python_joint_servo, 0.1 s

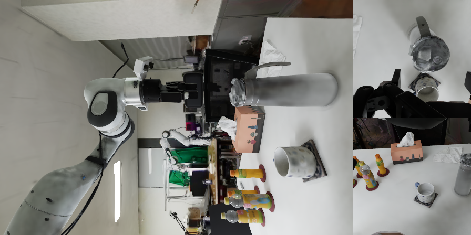R joints -43 30 13 -84 -6 111 -131, 585 -374 358, -1 1 -100, -98 -20 1, 84. Camera 102 -614 386, 81 58 7, 5 6 -100
arm.servo_j([-0.742, 0.520, 0.222, -1.458, -0.097, 1.939, -2.290])
arm.gripper.move(0.084)

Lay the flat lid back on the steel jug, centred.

finish()
